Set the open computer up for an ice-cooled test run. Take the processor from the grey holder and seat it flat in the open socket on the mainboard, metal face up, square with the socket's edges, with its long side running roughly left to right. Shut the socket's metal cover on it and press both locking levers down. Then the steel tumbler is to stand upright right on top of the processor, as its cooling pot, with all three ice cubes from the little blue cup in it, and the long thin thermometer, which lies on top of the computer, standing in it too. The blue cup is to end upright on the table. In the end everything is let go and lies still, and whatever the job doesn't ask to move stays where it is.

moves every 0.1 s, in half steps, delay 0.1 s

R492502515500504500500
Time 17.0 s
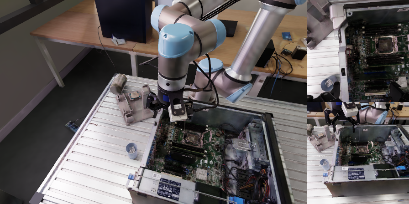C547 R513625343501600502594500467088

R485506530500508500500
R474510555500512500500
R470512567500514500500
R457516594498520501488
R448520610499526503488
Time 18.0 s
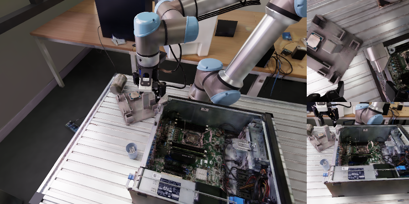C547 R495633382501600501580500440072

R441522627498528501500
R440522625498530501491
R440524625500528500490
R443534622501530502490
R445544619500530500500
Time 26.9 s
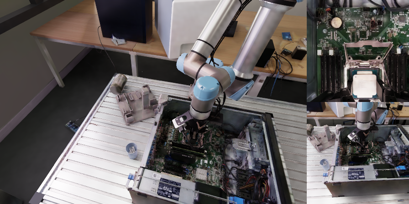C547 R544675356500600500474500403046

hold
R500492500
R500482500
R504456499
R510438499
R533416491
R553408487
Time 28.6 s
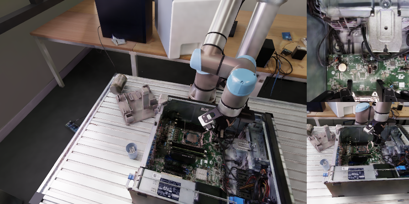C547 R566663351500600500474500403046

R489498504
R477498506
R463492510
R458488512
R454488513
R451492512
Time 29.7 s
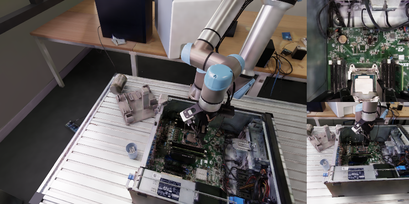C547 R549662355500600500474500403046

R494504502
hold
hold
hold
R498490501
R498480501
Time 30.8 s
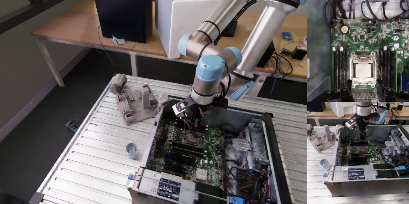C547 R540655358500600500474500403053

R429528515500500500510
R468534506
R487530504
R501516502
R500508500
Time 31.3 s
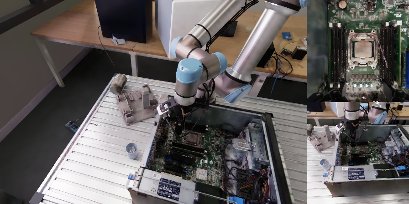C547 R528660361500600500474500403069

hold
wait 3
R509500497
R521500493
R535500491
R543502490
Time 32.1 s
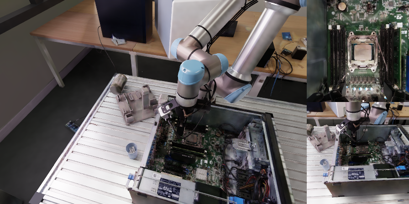C547 R531661360500600500474500403069

R545508489
R545514489
R541520491
R539524491
R534532493
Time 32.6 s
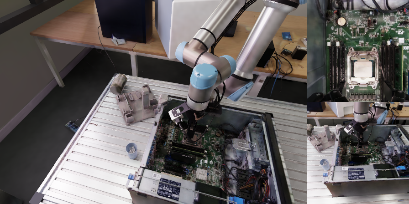C547 R540663357500600500474500403069

R531536492
R525538494
R522538495
R512536498
R506532500502500499500
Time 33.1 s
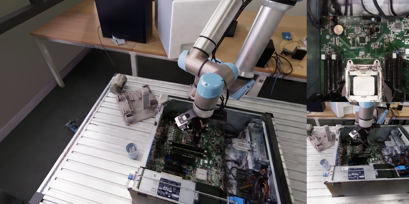C547 R546672356500600500474500403069

R503522501
R501514502
R501508502
R501508502
R501506502
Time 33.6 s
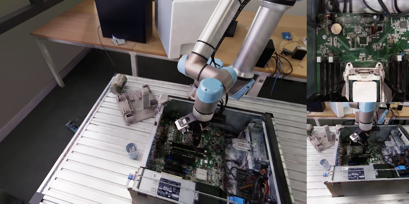C547 R547675356500600501474501403069

hold
hold
hold
R500486500
R500474500
R499436498
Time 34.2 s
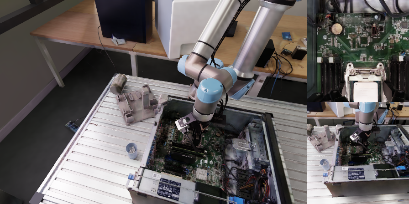C547 R547674356500600501474501403069

R499412498
R499376498
R500362500
R495352504500502500500
R489354510497504499500
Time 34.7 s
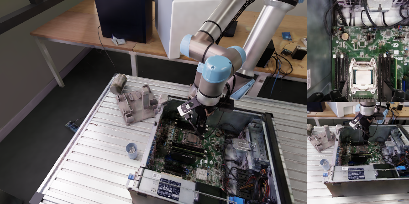C547 R547651356500600501474501403069

R463382542492514494500
R443406569487524492500
R420458596482532489500
R414490602479534488500
R409520608477536489512
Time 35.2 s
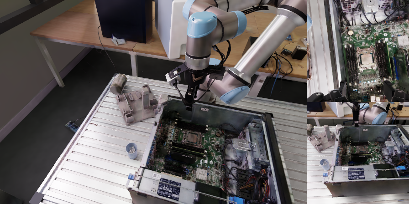C547 R535630369506600492459495409069

R409522608479536488512
R409524608479536488512
R409524608479534486500
R409524608479534486500
R409524608479534486500
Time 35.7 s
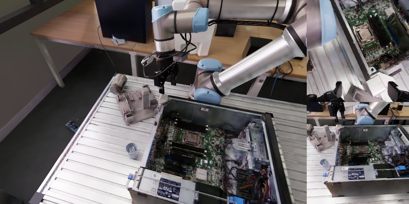C547 R514635394511596473434486426082

R407522609479536488500
R407524609479536488500
R407524609479536488500
R406524611479536486500
R406524609479536488507
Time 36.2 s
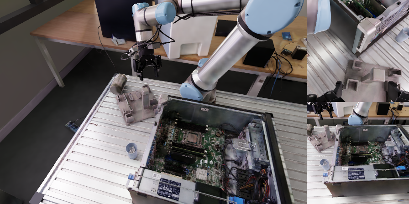C547 R493641419510588454415484450082

R406524609479536488507
R407524609479536488506
R408522610479536486500
R407524609479536486500
R406524609479536486500
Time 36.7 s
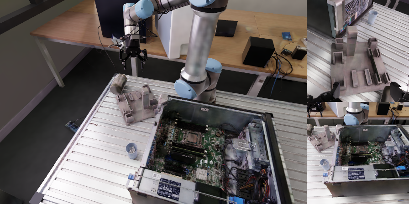C547 R469647447502577436402488482088

R406534605479536486500
R407544600479538486500
R430566555479534488500
R454582513482530489500
R482570483489520493500
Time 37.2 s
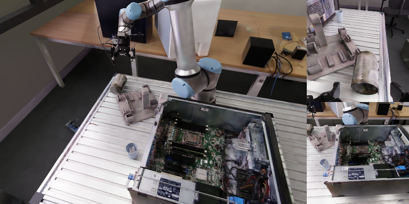C547 R452657464491567426400497509088

R491548484494512496500
R499518490
R498508494
hold
hold
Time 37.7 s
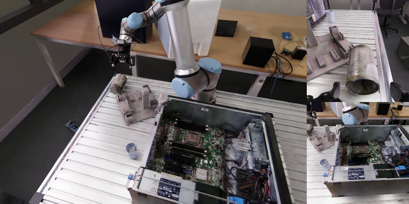C547 R450665462488565425401500516088

R498506488
R499512477499502498500
R496524461
R495530453
R492534450
R493536454
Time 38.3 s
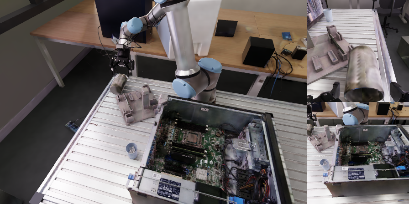C547 R449670454487565425401500517088

R494530464
R494526470
R497514484
R497506492
hold
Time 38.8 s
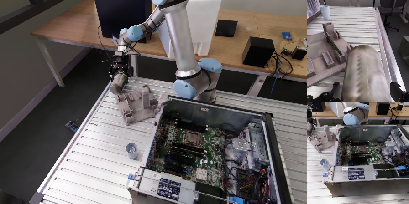C547 R448675449487565425401501517088

hold
R500500500498502501472
R500500500498502501472
R500500500500500500473
R500500500500500500486
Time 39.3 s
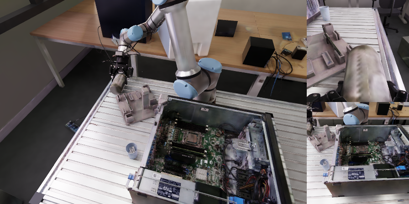C547 R448675448487564424402500518075

R500500500500500500485
R500500500500500500485
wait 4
R500486500
R500472500
R500434500
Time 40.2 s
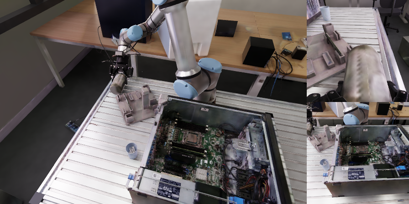C547 R448673448487564424402501517075

R501406502
R505374496
R510360492504502501490
R534366468514502497490
R556382448521504493490
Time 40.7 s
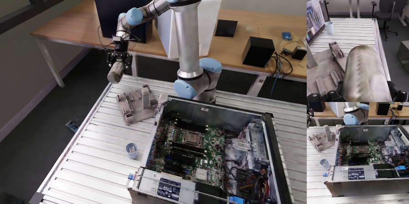C547 R450650447487565425402501518075

R583414420528504489490
R593434412532506489490
R601452403536506488490
R603456403536506488490
R603460403535506486490
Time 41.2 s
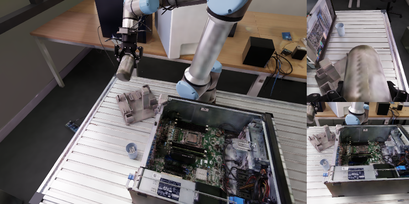C547 R469632429491582444403504522075

R603460403536506488490
R605460402534508489490
R605460402534508489490
R605460402534506487490
R605458402535506486490
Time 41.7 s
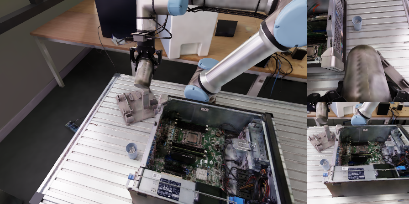C547 R496622404499596472405507530075

R603456403536506488490
R603456403536506488490
R603458403536506488490
R605458402536506488490
R605458402536506488490
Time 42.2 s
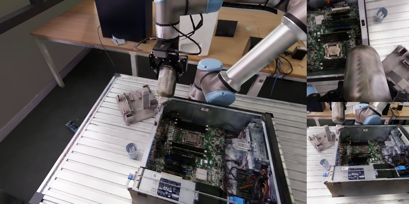C547 R517613384507600498407507536075

R605458402536506488490
R603482405539508485490
R602506407543508484490
R576566431543508484490
R551608456542508486490
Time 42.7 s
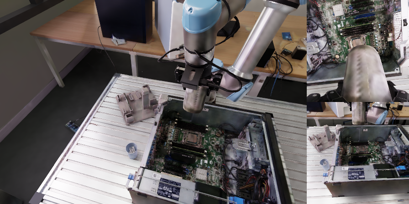C547 R541609362519594528410506543075

R520642485536508488490
R509644495532506489490
R501640504527504491490
R503634503525504492490
R501604502519504494490
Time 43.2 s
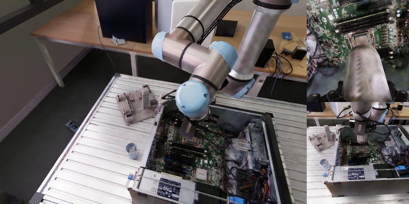C547 R545643358530580552413501549075

R501580502513502494490
R500550500506500498490
R503538501
R500518500
R501506502
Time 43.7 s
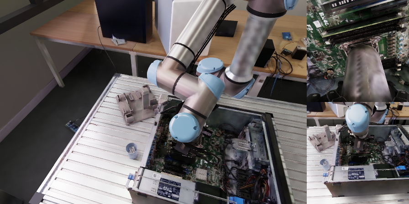C547 R545655358532577556413500550075

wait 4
R500500500
hold
R500502500
hold
R500504500
R500506500
R500506500
R501506502
R501506502
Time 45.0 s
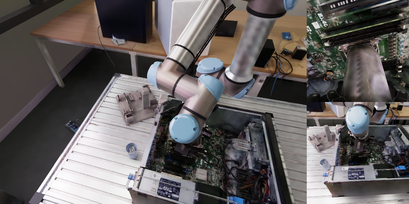C547 R545656358532577556413500550075

R500506500
R500506500
R500506500
R500506500
R500506500
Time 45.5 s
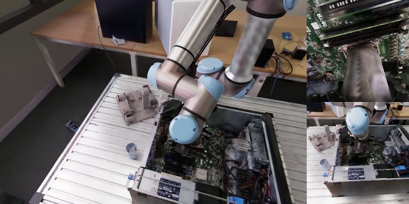C547 R545657358532577556413500550075

R500500500
hold
R500498500
hold
R500498500500500500514
R500498500500500500513
R500498500500500500513
R500500500500500500507
hold
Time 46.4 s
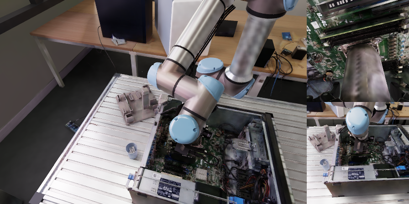C547 R545657359532577556413500550088

hold
R499486496
R496472495
R494434487
R493410485
R480378477495496497493
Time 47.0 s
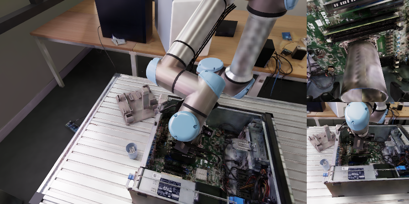C547 R544649357532576556413500550088

R468368475491492497493
R425396472468476487493
R391432475451462480500
R363484480436450473500
R359508481434448473500
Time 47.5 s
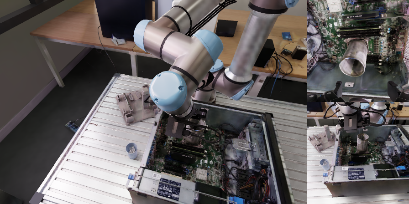C547 R529627352530585543407517532081

R358530484432446472500
R360530485434446471500
R360532485433446470492
R360530483433446470492
R360532483432448472492
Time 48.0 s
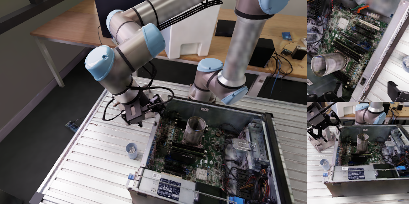C547 R496632348540591509412541474077

R360530485432448472500
R373538485432448472500
R384542486434446471500
R427564482434448471500
R460582482434448471500
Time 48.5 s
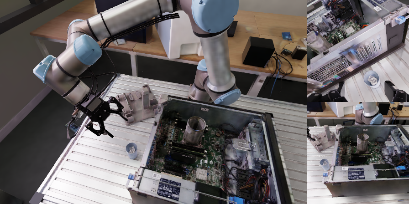C547 R467640344561577484444528422073

R515594480446456476500
R542594482456464481500
R551570487473478488500
R535550491480486490500
R515522495492494496500
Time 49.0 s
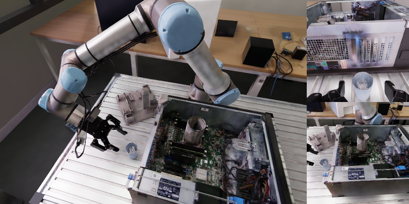C547 R470658340578559479472502404073

R508512497
hold
hold
hold
R508508499
R514518497
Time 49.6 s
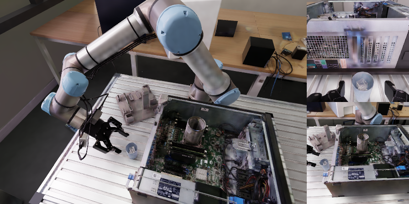C547 R472661340579558479474500403073

R523534494
R530544490
R535550491
R533548491
R525538494
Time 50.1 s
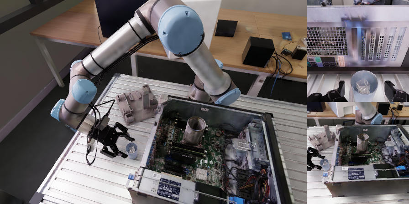C547 R478669339579558479474500403073

R519530494
R509516497
R506508498
hold
hold
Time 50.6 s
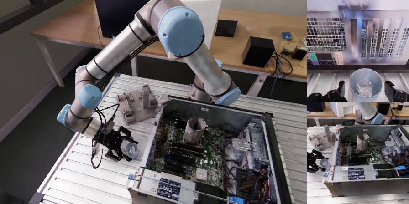C547 R481674338579558479474500403073

R499500498499500498460
R500500500499500498460
R500500500500500500460
R500502500500500500473
R498496501500500500485
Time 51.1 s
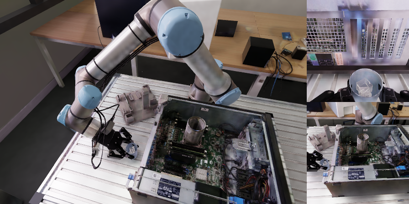C547 R481674338579557479474500403046

R498496501500500500485
R498498501500500500485
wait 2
R498486501501500502490
R498474501502502506490
R498442501506504511490
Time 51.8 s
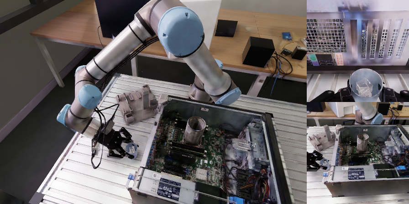C547 R481672338579558479474500403046

R500420500508506516490
R500388500509508522490
R500372500511508526490
R501362502514510529490
R505362503514510529490
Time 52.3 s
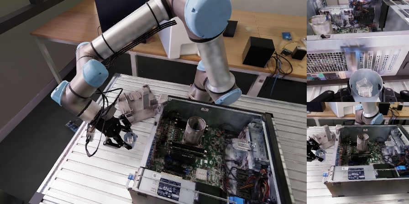C547 R480648338566572480468503405046

R530372515515512533490
R553382527516512535490
R590418542516514537490
R607448549515512533490
R622478557514512531490
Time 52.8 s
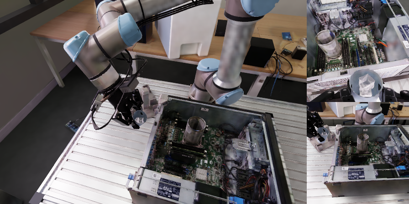C547 R492625343544588484458504409046

R622488557514510529490
R624494558514510529490
R624496558513510527490
R622510557514512529490
R619524555515512533490
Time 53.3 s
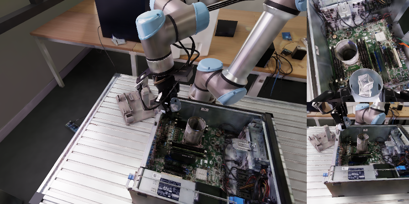C547 R520623357521597492450504414046

R580554539512510530490
R541574522511508526490
R508568506508506516490
R505546503506504511490
R500520500
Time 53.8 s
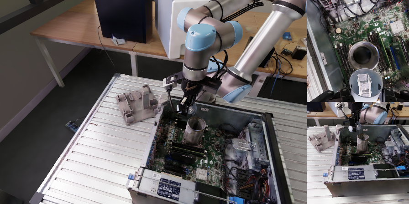C547 R534635363501600499443500418046

R500510500
R500500500
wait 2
R500502500506502506490
R501504502511504515490
R503510501523508530490
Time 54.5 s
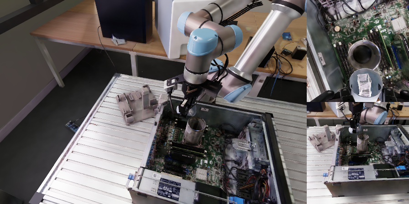C547 R534638363498600502442500418046

R505514503532512540490
R505516503536514545490
R505514503535514543490
R504510501532514538490
R506506500530514534490
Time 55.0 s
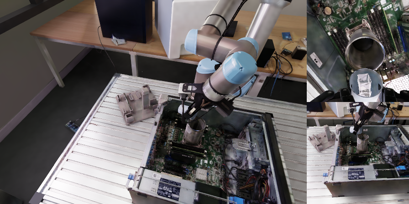C547 R535640364469591528434501425046

R505502503529516530490
R507500502528516529490
R507498502527518525490
R508496499527518523490
R509496501526520521490
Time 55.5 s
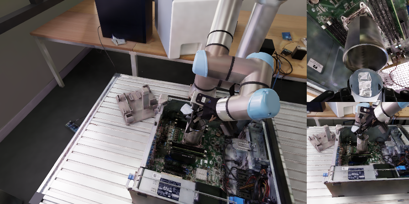C547 R536641365455573552425501434046

R510496499525520519490
R510496499523520518490
R510496499523520518490
R508498499522518516490
R506498500519516513490
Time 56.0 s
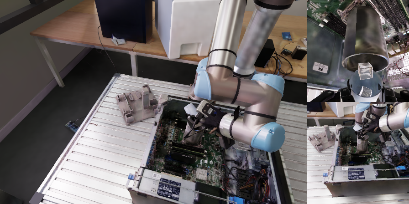C547 R539640365456554572415501447046

R502500499511508507490
hold
hold
hold
R498500501494494494490
